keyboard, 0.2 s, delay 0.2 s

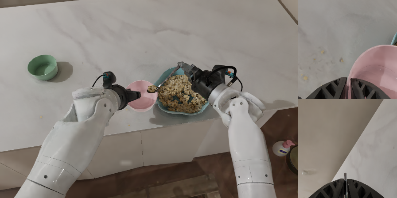R 106 568 500, -62 8 78, 36 91 19, 2. L -79 647 435, 23 72 66, 96 -28 -4, 4. Camera 747, 0 84 54, 100 0 0

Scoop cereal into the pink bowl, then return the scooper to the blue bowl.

R> a5 s1 q1 x2 L> x4
